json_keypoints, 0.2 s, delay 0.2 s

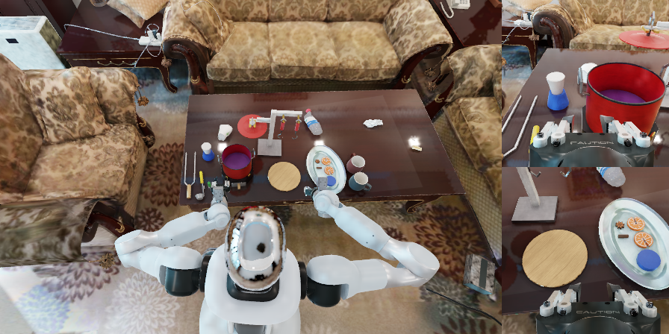R 478 -272 190, 58 0 -82, 0 -100 0, 39. L 508 188 194, 86 11 -49, 14 -99 1, 39. Camera -91 8 1405, 48 2 -87, 6 -100 1
{"right": {"points": [408.5, -272.4, 288.0, 477.7, -242.8, 190.0, 477.8, -302.0, 190.0]}, "left": {"points": [404.9, 174.4, 252.9, 512.3, 158.8, 193.8, 504.2, 217.5, 193.3]}}

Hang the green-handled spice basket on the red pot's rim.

{"right": {"points": [408.8, -272.5, 288.6, 478.3, -242.4, 190.8, 478.3, -302.3, 190.7]}, "left": {"points": [361.0, 206.7, 215.8, 469.0, 213.0, 155.8, 449.1, 269.8, 156.1]}}
